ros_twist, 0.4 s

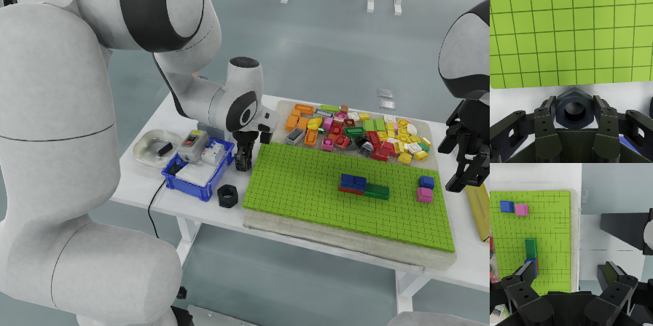R 332 -247 267, 1 1 -100, -100 -1 -1, 85. L 510 170 -18, 0 -1 -100, -100 3 0, 44. Camera -115 2 679, 65 18 -74, 26 -96 0

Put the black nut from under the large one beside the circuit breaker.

right_twist: {linear: {x: 0.000, y: 0.000, z: 0.000}, angular: {x: 0.00, y: 0.00, z: 0.00}}
right_gripper: {position: 0.085}
left_twist: {linear: {x: 0.001, y: 0.000, z: -0.001}, angular: {x: 0.01, y: 0.00, z: 0.00}}
left_gripper: {position: 0.067}
